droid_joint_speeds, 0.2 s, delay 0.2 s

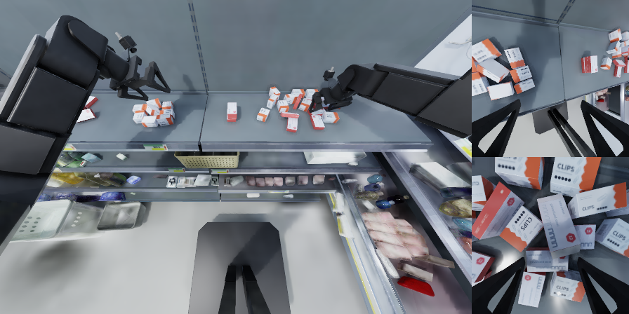R joints -72 47 85 -70 -84 -13 62, 683 -344 27, 27 5 -96, 17 -99 0, 85. L joints 47 -46 -30 98 73 28 -88, 605 279 151, 32 -38 -87, -13 -92 36, 99. Torso joints 17. Base. Camera 216 24 409, 51 0 -86, 0 -100 0

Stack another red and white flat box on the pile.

[0.00, -0.01, 0.00, 0.01, 0.00, 0.00, 0.00, 0.14, 0.00, 0.00, 0.00, 0.00, 0.00, 0.00, 0.00, 0.01, 0.000, 0.000, 0.000, 0.00]
